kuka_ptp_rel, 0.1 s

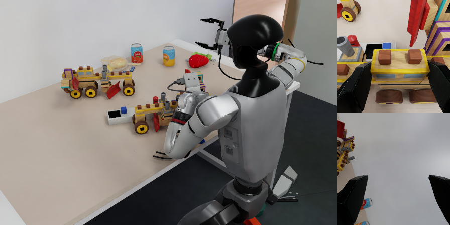R joints -41 -86 22 -8 19 -19 6, 359 -144 312, 76 63 17, 5 -32 95, 78. L joints -37 20 -27 -44 -87 63 73, 282 -12 117, 81 -40 -43, -43 -90 1, 63. Camera -525 738 754, 65 -54 -54, -64 -77 -1

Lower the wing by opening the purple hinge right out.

R: PTP_REL {A1 1.25, A2 0.01, A3 -2.60, A4 -3.19, A5 3.68, A6 6.09, A7 2.75}
R: GRIP(78.2)
L: GRIP(49.6)
